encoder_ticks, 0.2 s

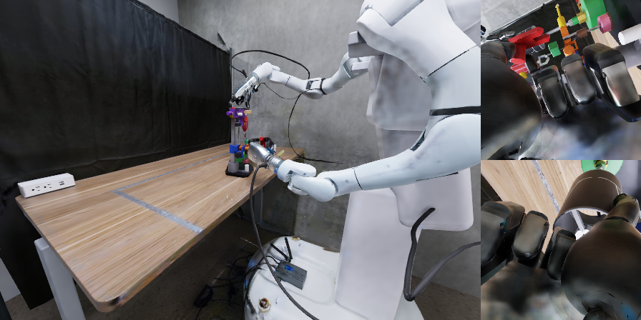R joints 2 -52 -45 -98 -14 17 59, 593 -115 308, -4 5 -100, -84 -55 1, 81, tips -34 -117 246, -33 -217 246, -5 -143 145, 21 -137 143, 37 -147 131. L joints 95 7 3 -102 -7 -38 -18, 351 81 186, 26 -93 26, 95 19 -26, 12, tips -39 156 227, -40 181 227, -20 155 132, 0 156 130, 15 166 116. Camera 20 779 294, 52 -82 -26, -84 -54 0
2072,1454,1539,938,1886,2242,2722,81,-34,-117,246,-33,-217,246,-5,-143,145,21,-137,143,37,-147,131,3126,2126,2076,887,1973,1615,1846,12,-39,156,227,-40,181,227,-20,155,132,0,156,130,15,166,116

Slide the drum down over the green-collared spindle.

2090,1454,1513,942,1889,2254,2717,38,-34,-117,246,-33,-216,246,-5,-142,145,21,-138,143,37,-147,131,3126,2126,2076,887,1973,1615,1846,0,-39,156,227,-40,181,227,-20,155,132,0,156,130,15,166,116
